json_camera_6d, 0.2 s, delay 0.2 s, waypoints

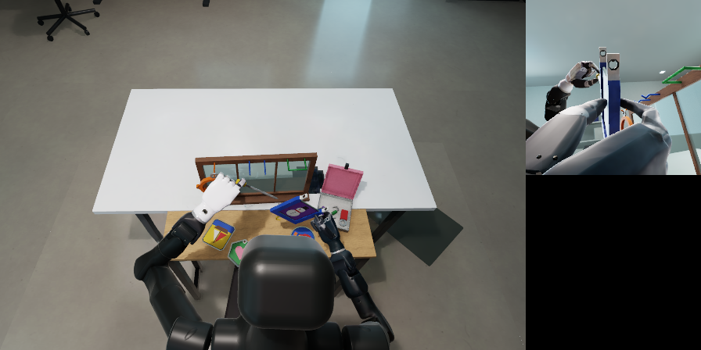R 188 134 1097, -67 -58 -46, 19 -74 65, 13, tips 1 93 166, 1 131 179, -12 97 120, -32 101 120, -51 103 118. L -69 24 972, 36 -38 85, 60 -61 -52, 15, tips -13 112 155, -13 154 160, 5 116 106, 20 117 104, 41 119 104. Camera 1200, 1 -56 -83
{"right": {"position": [0.188, 0.134, 1.097], "rotation": [0.713, -0.348, -0.608, 0.194, -0.736, 0.649], "gripper": 0.013, "thumb": [0.001, 0.093, 0.166], "index": [0.001, 0.131, 0.179], "middle": [-0.012, 0.097, 0.120], "ring": [-0.032, 0.101, 0.120], "little": [-0.051, 0.103, 0.118]}, "left": {"position": [-0.069, 0.024, 0.972], "rotation": [-0.717, -0.697, -0.012, 0.599, -0.608, -0.521], "gripper": 0.015, "thumb": [-0.013, 0.112, 0.155], "index": [-0.013, 0.154, 0.160], "middle": [0.005, 0.116, 0.106], "ring": [0.020, 0.117, 0.104], "little": [0.041, 0.119, 0.104]}}

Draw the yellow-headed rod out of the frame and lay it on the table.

{"right": {"position": [0.188, 0.133, 1.098], "rotation": [0.708, -0.345, -0.616, 0.198, -0.741, 0.642], "gripper": 0.000, "thumb": [0.001, 0.093, 0.166], "index": [0.001, 0.130, 0.179], "middle": [-0.012, 0.097, 0.120], "ring": [-0.032, 0.101, 0.120], "little": [-0.051, 0.103, 0.118]}, "left": {"position": [-0.104, 0.048, 1.017], "rotation": [-0.804, -0.584, 0.110, 0.502, -0.766, -0.401], "gripper": 0.000, "thumb": [-0.013, 0.112, 0.155], "index": [-0.013, 0.154, 0.160], "middle": [0.005, 0.116, 0.106], "ring": [0.020, 0.117, 0.104], "little": [0.041, 0.119, 0.104]}}
